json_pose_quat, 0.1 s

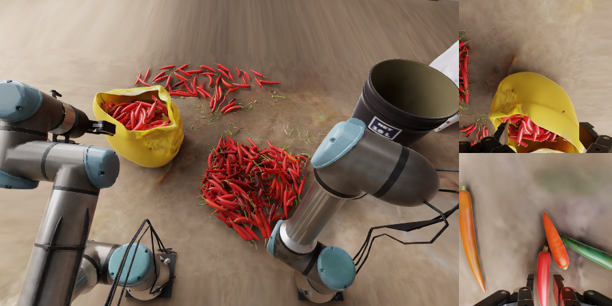R 451 -426 22, 0 0 -100, -64 77 0, 26. L 321 417 422, 48 0 -88, 0 100 0, 87. Camera -157 36 1031, 56 -2 -83, 1 -100 3
{"right": {"position": [0.451, -0.426, 0.022], "rotation": [0.002, -0.337, 0.941, 0.000], "gripper": 0.026}, "left": {"position": [0.321, 0.417, 0.422], "rotation": [0.247, -0.002, 0.969, 0.000], "gripper": 0.087}}

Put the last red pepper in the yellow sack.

{"right": {"position": [0.451, -0.426, 0.017], "gripper": 0.025}}
